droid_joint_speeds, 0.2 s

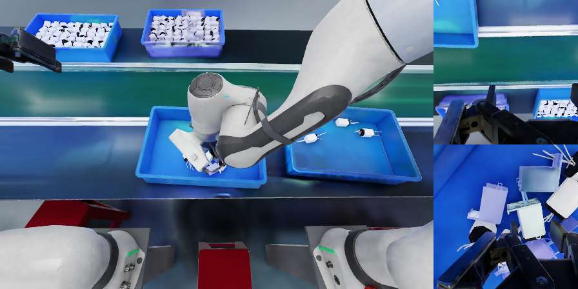R joints 6 27 42 -132 -39 147 127, 322 60 35, 2 -1 -100, 74 67 1, 43. L joints 5 -62 6 -160 2 125 8, 344 399 387, 44 2 -90, -1 100 2, 88. Camera 35 52 655, 46 -2 -89, -1 -100 2

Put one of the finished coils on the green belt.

[-0.04, -0.07, 0.01, -0.12, 0.01, 0.07, 0.00, 0.51, 0.00, 0.00, 0.00, 0.00, 0.00, 0.00, 0.00, 0.00]
